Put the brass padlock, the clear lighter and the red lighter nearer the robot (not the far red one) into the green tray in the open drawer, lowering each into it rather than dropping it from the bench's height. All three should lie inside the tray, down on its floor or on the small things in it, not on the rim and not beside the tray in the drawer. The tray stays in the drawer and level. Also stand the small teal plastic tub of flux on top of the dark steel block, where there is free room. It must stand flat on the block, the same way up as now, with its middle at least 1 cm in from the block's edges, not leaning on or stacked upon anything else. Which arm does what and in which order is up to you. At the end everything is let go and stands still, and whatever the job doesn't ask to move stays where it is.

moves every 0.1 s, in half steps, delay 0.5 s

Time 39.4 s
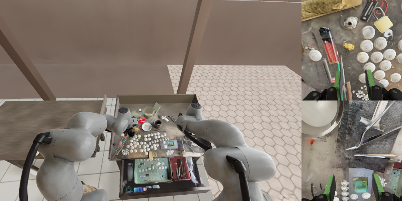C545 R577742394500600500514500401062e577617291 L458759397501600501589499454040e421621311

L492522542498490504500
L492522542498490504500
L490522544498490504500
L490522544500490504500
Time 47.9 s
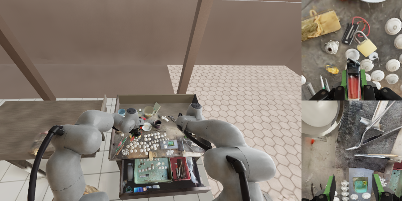C545 R577742394500600500514500401062e577617291 L472766399500600500585499447021e424628320

L527474418501522503490
L528474416503522503490
L535476410503526503490
L523476423503522503490
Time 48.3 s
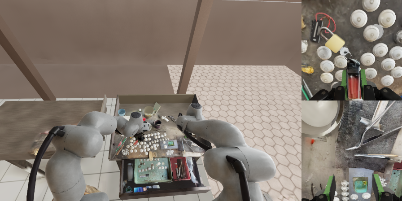C545 R577742394500600500514500401062e577617291 L481766390501600499579499439021e427626317

L524476421503522503490
L524478421503524503490
L531478415503526503490
L519480427503522503490
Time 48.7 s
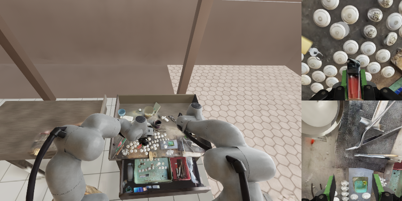C545 R577742394500600500514500401062e577617291 L491766379502600499571498430021e431624314

L519480426505522504490
L522480425504524506490
L527480418504526506490
L516480433504522506490
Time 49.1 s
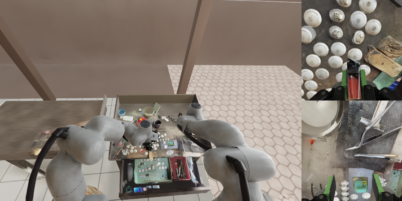C545 R577742394500600500514500401062e577617291 L498766371502600499565498424021e433623312

L516484433507522505490
L516488433507524505490
L522490425507526505490
L515490437507522505490
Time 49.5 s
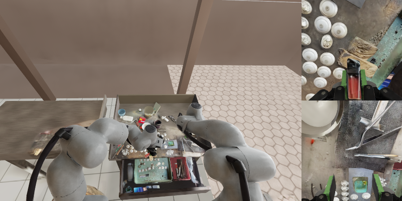C545 R577742394500600500514500401062e577617291 L507766362503600498557497418021e436622311

L513508440507522505490
L513526445507522505490
L519544441505524504490
L514540449501518503490
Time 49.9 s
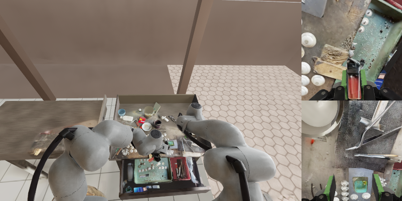C545 R577742394500600500514500401062e577617291 L515766353502600497547497412021e440622310

L509560460497518501490
L502574475497518501490
L502588486499520502490
L503572488497516501490
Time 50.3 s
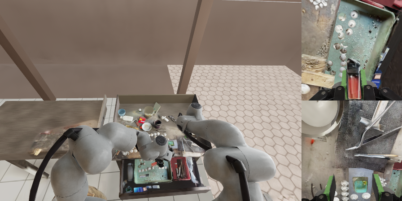C545 R577742394500600500514500401062e577617291 L521768345501600500536500407021e443623309

L505576489497516501490
L502578495500518500490
L498584499502518501490
L498568499500514500490
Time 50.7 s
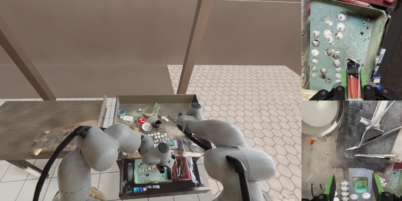C545 R577742394500600500514500401062e577617291 L523776339500600501526501403021e448627313

L501566498500508500490
L502558501
L501554503
L501546503
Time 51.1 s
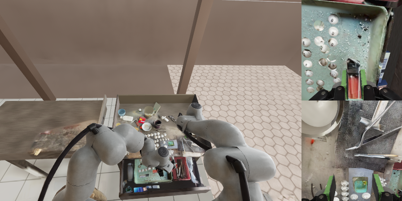C545 R577742394500600500514500401062e577617291 L524789337500600500516500401021e454635320

L504530502
L504520502
L503514503
L501510503
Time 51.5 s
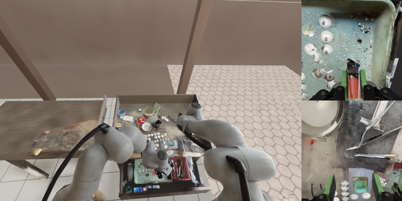C545 R577742394500600500514500401062e577617291 L523801337500600499512500401021e459643324

L501508503
hold
L502502501
L502502501
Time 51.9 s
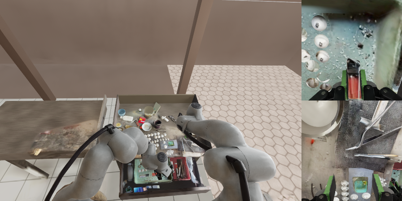C545 R577742394500600500514500401062e577617291 L523808337499600499511499401021e463649326

L500506500
hold
hold
hold
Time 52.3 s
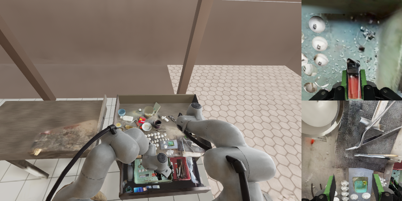C545 R577742394500600500514500401062e577617291 L523811337499600499511500401021e465651327

hold
hold
hold
hold
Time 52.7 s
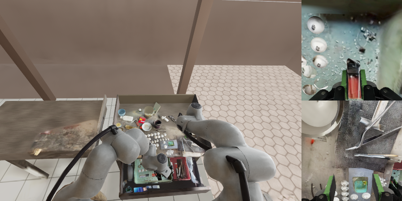C545 R577742394500600500514500401062e577617291 L523812337499600500511500401021e465652327

L502498501501498498514
L502498501501498498513
L502498501501498498513
L500498500501500498507
L500494500
L500492500
L499490502
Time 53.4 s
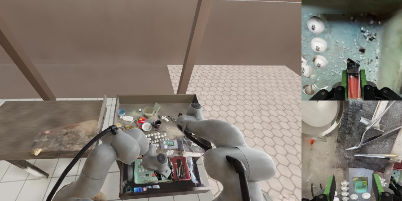C545 R577742394500600500514500401062e577617291 L523813337499600500511500401024e466652327

L497490501
L497490501
L497490501
L497490501
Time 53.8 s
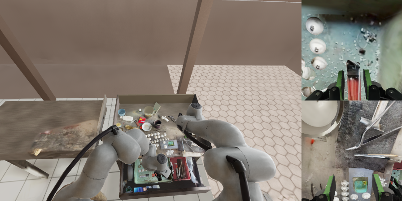C545 R577742394500600500514500401062e577617291 L524814337500600500511500401034e466653327

L497492501
L497492501
L496492500
L496494500
L495496498
L493498495
L493498495
L495500498
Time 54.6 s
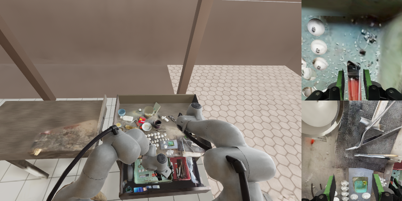C545 R577742394500600500514500401062e577617291 L524813337501600500511500401034e466652327

hold
hold
L499478502
L499458502
